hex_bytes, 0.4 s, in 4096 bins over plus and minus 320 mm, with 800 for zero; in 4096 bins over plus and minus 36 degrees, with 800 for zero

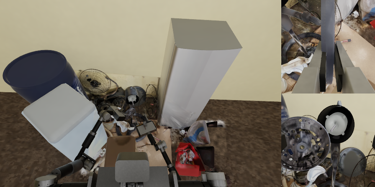R 26 1138 654, -41 3 91, 91 2 40, 82. L -111 1160 706, 57 72 40, 63 -7 -77, 6. Camera 1856, 2 77 63, 100 -2 0

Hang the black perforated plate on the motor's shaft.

80080080080080080000085B7D78247A17978D6FFF
